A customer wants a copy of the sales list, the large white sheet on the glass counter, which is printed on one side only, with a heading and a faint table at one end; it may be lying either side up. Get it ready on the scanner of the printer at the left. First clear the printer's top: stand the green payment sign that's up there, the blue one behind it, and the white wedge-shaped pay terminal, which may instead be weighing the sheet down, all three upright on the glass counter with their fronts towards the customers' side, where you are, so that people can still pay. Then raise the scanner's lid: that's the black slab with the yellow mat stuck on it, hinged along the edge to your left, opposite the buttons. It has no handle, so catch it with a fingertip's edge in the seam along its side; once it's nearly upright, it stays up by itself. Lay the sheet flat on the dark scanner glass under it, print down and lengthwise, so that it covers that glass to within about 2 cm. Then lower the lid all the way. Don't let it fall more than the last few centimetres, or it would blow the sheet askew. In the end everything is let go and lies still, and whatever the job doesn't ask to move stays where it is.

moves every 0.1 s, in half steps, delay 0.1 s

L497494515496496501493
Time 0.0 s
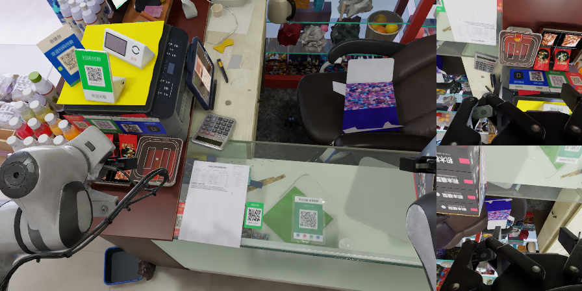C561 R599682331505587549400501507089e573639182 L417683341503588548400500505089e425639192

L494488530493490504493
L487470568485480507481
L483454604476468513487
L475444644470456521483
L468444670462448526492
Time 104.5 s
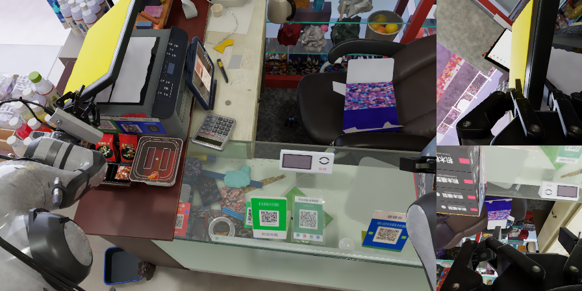C561 R599682331505587549400501507089e573639182 L383691407514506599557581486035e418613264

L527540503510498547500
L520536506511500543500
L514532507510500539500
L508524511504502532505
L505516513500504529505
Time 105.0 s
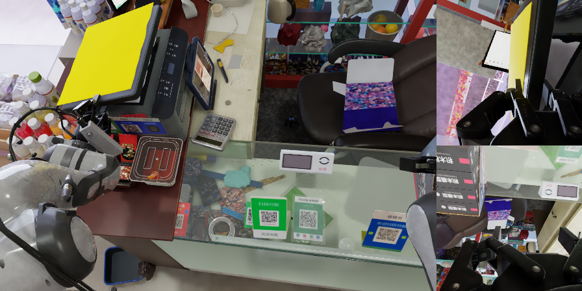C561 R599682331505587549400501507089e573639182 L389701405513509599531594488036e419613266

L503508514491504524508
L501504514482506522500
L499500516471508520508
L497492517467508519500
L497486515462508516505
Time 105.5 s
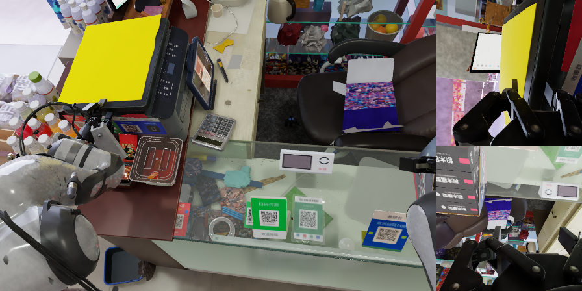C561 R599682331505587549400501507089e573639182 L391708405514523596514596475047e419613267

L497486515462506514500
L497488517464504514500
L498492519468502513500
L498496521473500510500
L500506518477500509500
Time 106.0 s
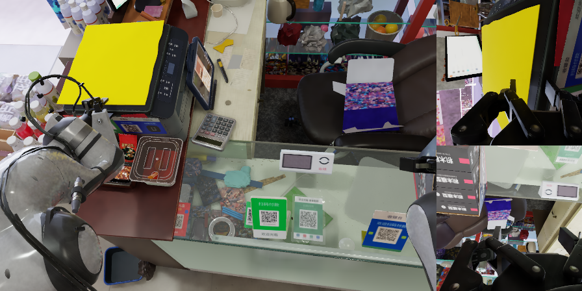C561 R599682331505587549400501507089e573639182 L391708404514547587501588453050e421613266

L501512516485498507500
L501516514491498506500
L501518514495498505500
L501518514497498505500
L498516511
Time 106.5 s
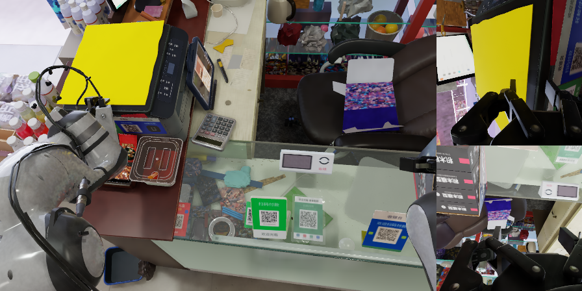C561 R599682331505587549400501507089e573639182 L391709403510554584496584446050e422613266

L499514506499498504500
L498512498
L500510490
L500504480500500498510
L500494469502500498510
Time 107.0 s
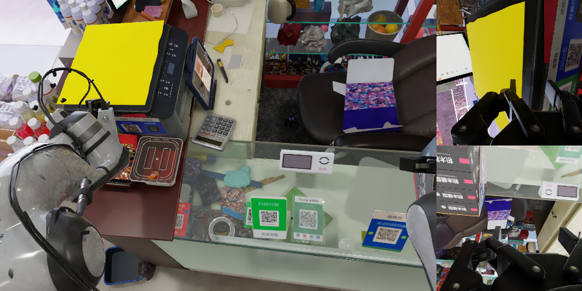C561 R599682331505587549400501507089e573639182 L391711402508555583493583445051e422613265

L496478442502500498521
L493464416504500497513
L490458402504502497523
L493454395503502495514
L498462413503502493516
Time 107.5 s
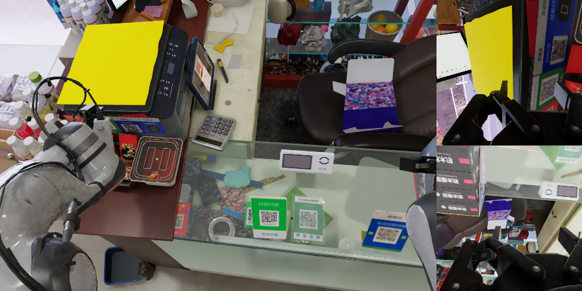C561 R599682331505587549400501507089e573639182 L388707389507556583491583445080e421612253

L504470432504500491508
L508482460502500491500
L506492480502500491500
L503496495500500492500
L500500502498500492500
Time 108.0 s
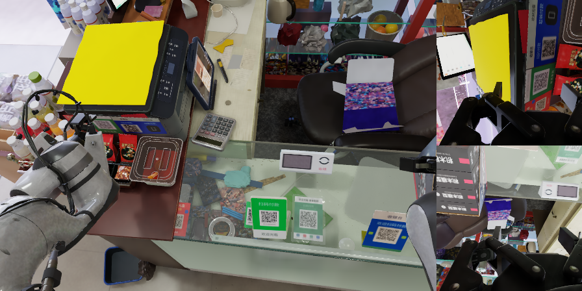C561 R599682331505587549400501507089e573639182 L389703380507554584491584446089e420613240

L499500504498498492500
L499500504498498492500
L499500504501498494500
L501500504
L503500505
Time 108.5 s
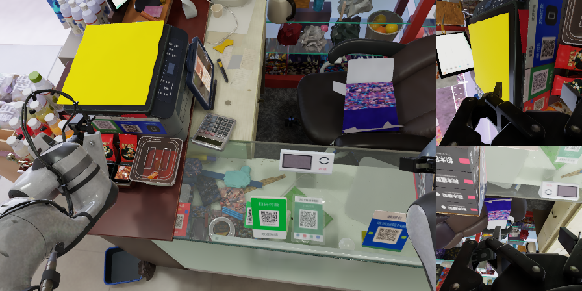C561 R599682331505587549400501507089e573639182 L388703380507555583493584446089e420613240

L506500507
L505500505
L505500505
L503500504
hold
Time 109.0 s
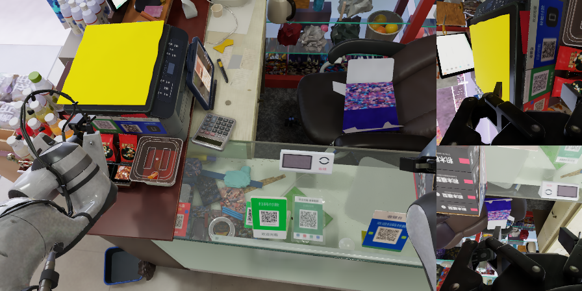C561 R599682331505587549400501507089e573639182 L389703380509554584494584446089e420613240

hold
hold
hold
hold
hold
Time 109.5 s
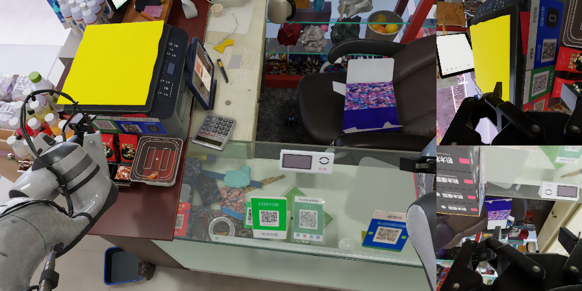C561 R599682331505587549400501507089e573639182 L389703380509554584495584446089e420613240

hold
hold
hold
hold
hold
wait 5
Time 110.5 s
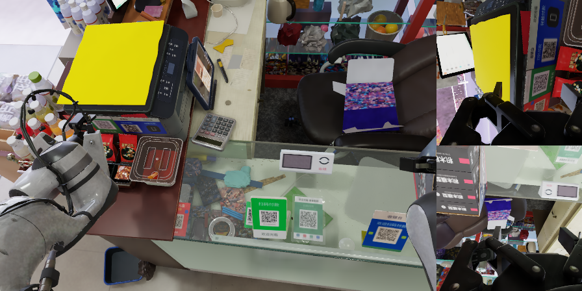C561 R599682331505587549400501507089e573639182 L389703381508554584494584446089e420613240

hold
hold
hold
hold
hold
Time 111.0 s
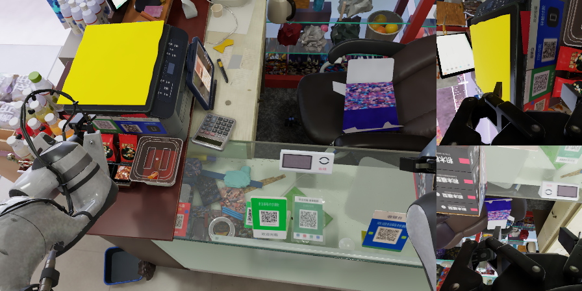C561 R599682331505587549400501507089e573639182 L389703381508554584494584446089e420613240

hold
hold
hold
hold
